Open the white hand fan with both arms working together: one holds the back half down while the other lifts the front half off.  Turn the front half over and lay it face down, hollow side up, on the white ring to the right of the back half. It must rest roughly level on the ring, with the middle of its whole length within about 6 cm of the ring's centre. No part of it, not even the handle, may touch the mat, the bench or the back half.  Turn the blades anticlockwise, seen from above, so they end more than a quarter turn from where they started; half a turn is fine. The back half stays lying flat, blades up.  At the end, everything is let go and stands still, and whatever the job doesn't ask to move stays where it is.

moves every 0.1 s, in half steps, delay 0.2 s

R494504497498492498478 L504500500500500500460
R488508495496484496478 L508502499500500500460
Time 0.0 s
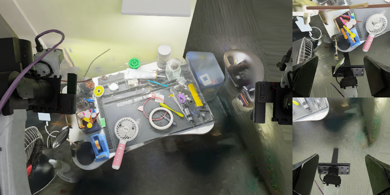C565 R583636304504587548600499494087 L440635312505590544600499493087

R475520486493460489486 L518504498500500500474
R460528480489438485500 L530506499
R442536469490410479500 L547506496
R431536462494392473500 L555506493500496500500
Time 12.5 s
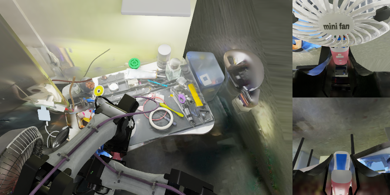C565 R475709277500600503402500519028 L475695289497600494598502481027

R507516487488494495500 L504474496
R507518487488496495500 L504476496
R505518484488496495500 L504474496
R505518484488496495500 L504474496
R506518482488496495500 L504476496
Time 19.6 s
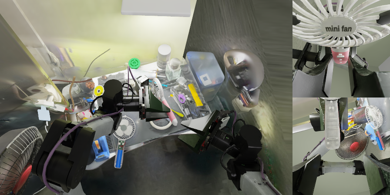C565 R530664305423517562498596472079 L519666318600506502505403526027

R499468508516502501500 L500494500506500497490
R499468508516502501500
R499468508516502501500
R499468508516504501500
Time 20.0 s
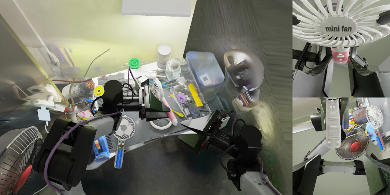C565 R529664305423516562498596472079 L520665318600505502504403524027

R499468508516504501500
R499468508516504501500
R501468508514502501500
R499468508516502501500
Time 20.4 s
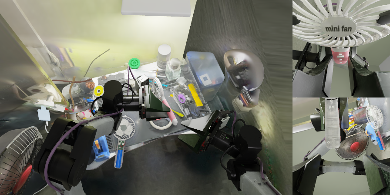C565 R529664305423516562498596472079 L520665318600504502504403523027

R501468508516502501500
R501468508516504501500
R501468508516504501500 L500504498
R501466508516504501500 L500504498
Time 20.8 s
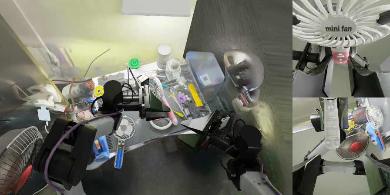C565 R529664305423516562498596472079 L520665318600504502504403522027

R501466508516504501500
R501466508516504501500
R501466508516504501500
R501466508516502499500
R501466508516502499500
R501468508514502499500
R501468508514502501500
R488464519514504499500
R475458530516504499500
R464458541516502499484
R461456553516504499484
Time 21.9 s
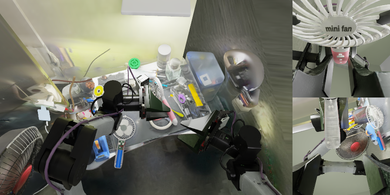C565 R528664305423517561498596472079 L520665318600504502504403522027

R472458550516508501490
R478458540518508502500
R491458531518508502460
R498456528518506502460
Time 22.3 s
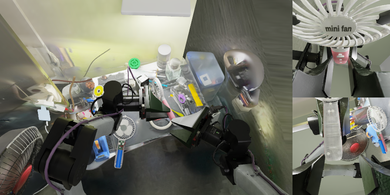C565 R522665309422518560500596471064 L519665318600504502504403523027

R500458524518504504460
R501472516510504501472 L500492502
R501472516510504501473 L500492502
R501472516510504501473 L500492502
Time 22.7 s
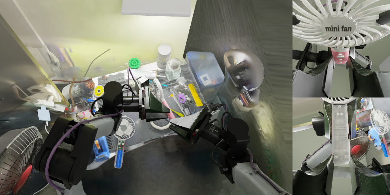C565 R521663311423516562499597474028 L519666318600505502504403524027

R501472516510504501490 L500492502502500500517
R501472516510504501490 L500492502502500500517
R501472516510504501490 L500492502502500500515
R499472516510504501490 L502492502
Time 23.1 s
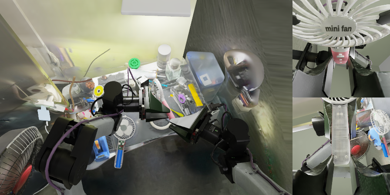C565 R522663311423516562499597474028 L519666318600505502504403524043

R499472514510504501490 L500492502
R499472514510502501490 L502492502
R499472512510502501490 L502492500
R507474511510502501490 L500490502504498500500
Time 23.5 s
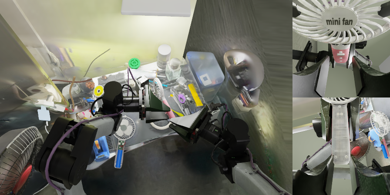C565 R522663311424516563499597474028 L519666318600505502504403524043

R517476510510502503490 L496488502508498501500
R536484507514502495490 L490484501520492506500
R550494506519502490490 L486478501533488511500
R552508498531498469490 L474470502556482523500
R543520490540494453490 L462474503573478532500
R531530485550490436490 L448490502586478548500
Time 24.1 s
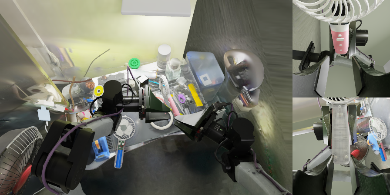C565 R529665313428517567505598480028 L518662317599509506508401508043

R525534486557488425490 L440508501591482560500
R521542492557484417490 L428526498592492574500
R520548502558486411490 L418530497593502584500
R516552505556482406490 L407540490592516592500
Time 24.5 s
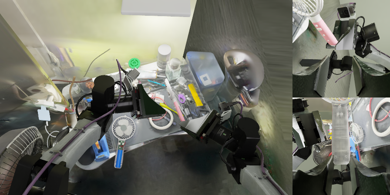C565 R531671310431525568533594499028 L512658316595523520528409471043

R512554503555478402490 L395548481590526600500
R511548507555472402490 L392560477585542606500
R515542511555468400490 L390564472583554612500
R517534514553464400490 L396566473579570613500
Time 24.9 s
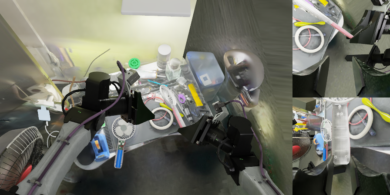C565 R530682308437539567568569524028 L500663315581550530556449434043

R519528516551462400490 L402568471574584617500
R521520516542464413490 L416564477566600616500
R521516516535468425490 L423558483562610616500
R521510518525478448490 L437554491551618613500
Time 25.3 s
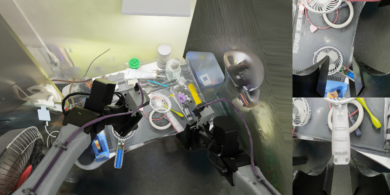C565 R529690307445553564582522552028 L488676310553580527532510406043

R517504515517486465490 L442556495539622612500
R513492515512492479490 L450556496523612602500
R505484514511496489490 L454546496514602592500
R499480514509496493490 L462530497508580571500
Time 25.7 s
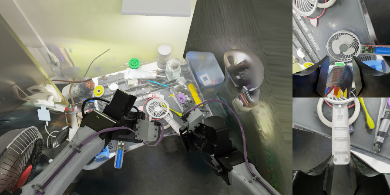C565 R531694307450559563581506559028 L484684309528593523475530408043

R497480514508498497490 L466520495503562554500
R497478514508498499490 L472510494501538538500
R497478514508498499490 L475506490498524528500
R497478514508498499490 L479506486494514520500
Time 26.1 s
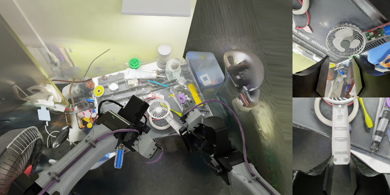C565 R531694307451560563580503559028 L482687310511597523441525423043

R497478514508498499490 L481506486492510517500
R497478514508498499490 L483508485493508515500
R497478514508498499490 L483506486493506513500
R497480512506498499490 L483504486495506514500
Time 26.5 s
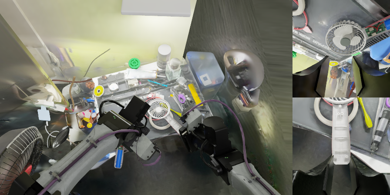C565 R531694307451559564580503559028 L482688310509597523437523426043

R497484510 L485504487495506514500
R498490504 L485504487495506512500
R500496500 L485504487495506512500
L485504485493506511500
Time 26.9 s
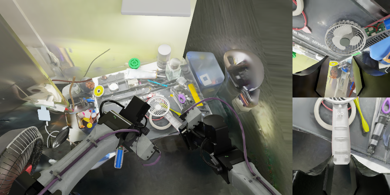C565 R531692308451558565580501560028 L482688310509597523437523426043

R500496500 L485504485493506511500
R500496500 L485504487493506511500
R500496500 L485504485493506511500
R500496500 L485504485493506511500
R500494502 L485504485493504511500
R500494502 L485504485493504511500
R498494502 L485504485493504511500
R498496502 L485504485493504511500
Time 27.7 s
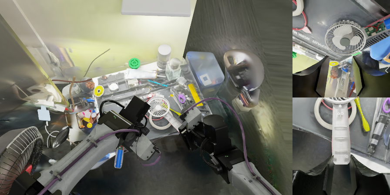C565 R531692308451559564580501560028 L482688310509597523437523426043

R500496502 L485504485493504511500
R500496502 L487504489495504510500
R500496502 L491502493497504508500
R500496502 L496498498500504504500
R500496502 L498498498
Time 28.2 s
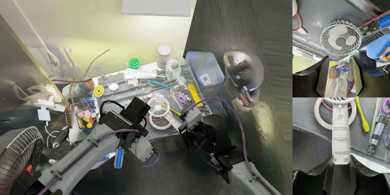C565 R531692308451559564580501560028 L480688309505598520435519426043

R500496502
R500496502
R500500502
R500504502
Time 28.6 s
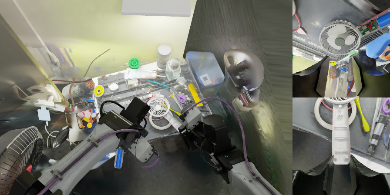C565 R531692308451559564580501560028 L480688308505598520434518427043

R502516502502502502490
R504526504
R504536504502504502490
R504548500500506500490
R502544496498506500490
R504534500500506502490
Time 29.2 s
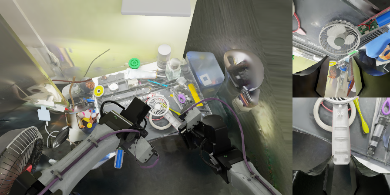C565 R531694309451558565580501560028 L480688308504598520434518427043

R500522500
R500520498
R501520494498504502531
R501522492498504502531
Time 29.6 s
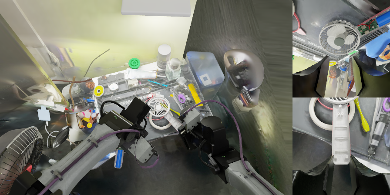C565 R531696310452557566581499559029 L480688308504598520434518427043

R501522492496504502527
R501524490496504502500
R503524490496504502500
R501524488496504502500
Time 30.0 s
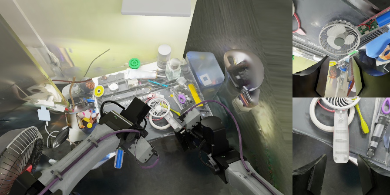C565 R531696310452557567581499559057 L480688308504598520434518427043

R501526488494504501500
R508520477494502501500
R515512467494502503500
R518502431494504501500
